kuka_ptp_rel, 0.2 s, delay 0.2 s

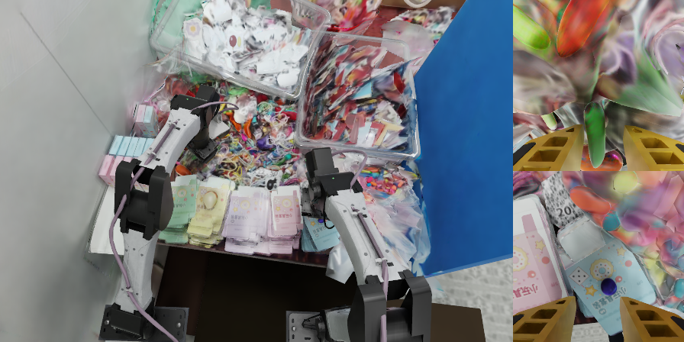R joints 10 88 62 -57 9 17, 287 -204 116, 14 -12 -98, -14 -98 10, 33. L joints -14 138 121 -71 -5 26, 466 132 62, 5 9 -99, -64 -76 -10, 28. Camera 37 -32 914, 40 0 -91, 3 -100 2

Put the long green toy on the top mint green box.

R: PTP_REL {A1 1.35, A2 1.70, A3 1.46, A4 0.46, A5 0.50, A6 -3.27}
R: GRIP(37.8)
L: PTP_REL {A1 0.00, A2 -0.13, A3 -0.24, A4 0.11, A5 0.00, A6 0.00}
L: GRIP(27.6)
